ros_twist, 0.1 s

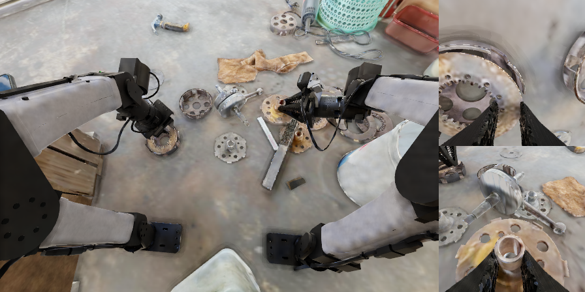R 385 -154 100, 30 84 -45, 94 -34 -1, 23. L 314 200 48, 17 -17 -97, 75 -62 24, 24. Camera 57 -4 554, 38 6 -92, 8 -100 -3

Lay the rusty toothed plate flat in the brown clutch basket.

right_twist: {linear: {x: 0.000, y: 0.000, z: 0.000}, angular: {x: 0.00, y: 0.00, z: 0.00}}
right_gripper: {position: 0.000}
left_twist: {linear: {x: 0.000, y: 0.002, z: -0.017}, angular: {x: 0.00, y: 0.00, z: 0.00}}
left_gripper: {position: 0.017}
